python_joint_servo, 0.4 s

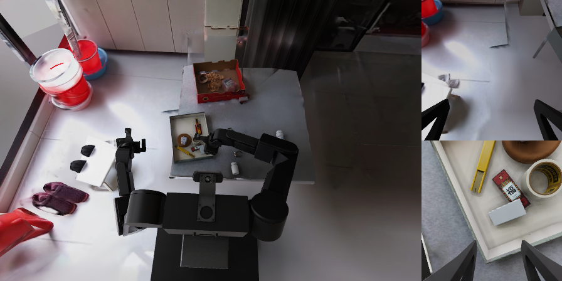R joints -61 22 86 -88 -63 13 63, 414 16 67, 5 34 -94, 98 -18 -2, 50. L joints 2 -23 20 102 26 -13 -59, 432 408 100, 78 3 -62, 2 -100 -3, 99. Camera -160 -11 1255, 47 1 -88, 4 -100 1
right.servo_j([-1.066, 0.384, 1.492, -1.541, -1.097, 0.221, 1.098])
right.gripper.move(0.050)
left.servo_j([0.028, -0.402, 0.351, 1.774, 0.448, -0.226, -1.024])
left.gripper.move(0.099)

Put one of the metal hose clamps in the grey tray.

right.servo_j([-1.112, 0.527, 1.501, -1.519, -1.071, 0.527, 1.020])
right.gripper.move(0.065)
